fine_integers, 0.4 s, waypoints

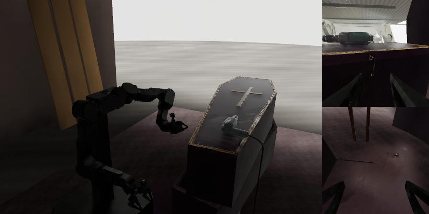R 603 -258 -270, 85 -7 -52, 0 -99 13, 99. L 541 286 -26, 97 -9 21, -9 -100 -1, 44. Base. Camera 1370 -1289 774, -51 79 -34, 84 55 0
60281,-25791,-26983,26456,907,14716,9901,54063,28583,-2641,19368,-937,23890,4413,0,0,0

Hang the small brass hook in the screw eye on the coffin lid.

60287,-25791,-26974,26452,907,14724,9900,53714,28677,-2605,19406,-947,23848,4450,-4,6,1
